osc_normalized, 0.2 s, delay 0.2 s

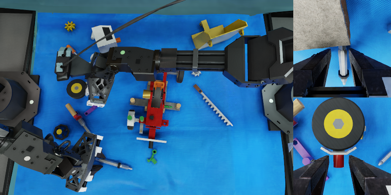R 35 189 50, -9 49 -87, 100 2 -9, 25. L -188 158 10, -8 -30 -95, 97 -26 0, 23. Camera -136 20 657, 23 -1 -97, 1 -100 1

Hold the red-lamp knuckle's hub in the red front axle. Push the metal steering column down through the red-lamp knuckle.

[0.000, 0.002, 0.001, 0.000, 0.000, 0.000, 0.22, 0.000, 0.000, 0.004, 0.000, 0.000, 0.000, 0.27]
